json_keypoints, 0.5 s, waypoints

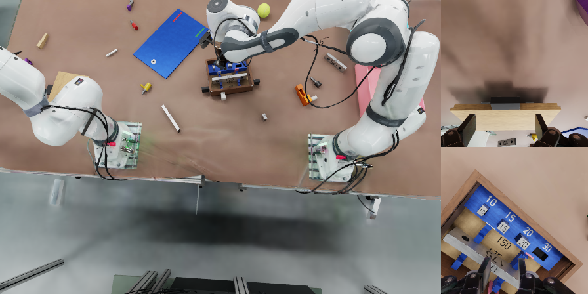R 363 4 106, 3 -13 -99, 79 -60 11, 35. L 224 920 86, -10 -70 -71, 99 -13 0, 73. Camera -246 9 1035, 22 1 -98, 6 -100 0
{"right": {"points": [359.2, 19.6, 224.8, 341.0, 20.4, 103.0, 384.9, -12.9, 108.9]}, "left": {"points": [235.9, 1004.2, 171.0, 270.7, 913.9, 86.1, 178.1, 926.1, 86.5]}}

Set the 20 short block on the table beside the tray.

{"right": {"points": [391.2, -3.3, 228.4, 384.1, 20.8, 107.9, 399.3, -31.9, 109.0]}, "left": {"points": [235.9, 1004.2, 170.9, 270.8, 913.8, 86.0, 177.7, 926.2, 86.5]}}
